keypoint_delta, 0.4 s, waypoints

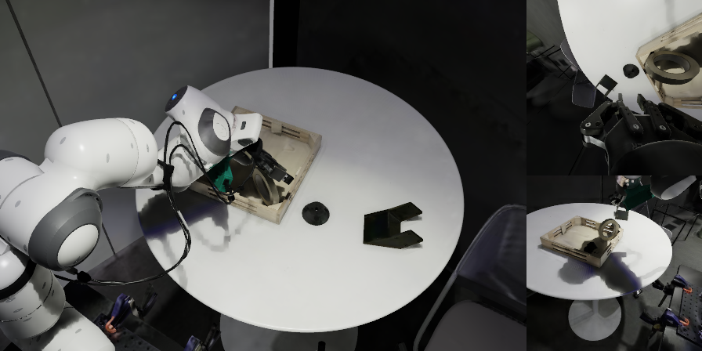R 56 1041 794, 68 74 -1, -37 36 86, 35. Camera 1220, 0 80 61, 100 0 0

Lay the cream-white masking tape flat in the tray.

R430524501532461509518482520
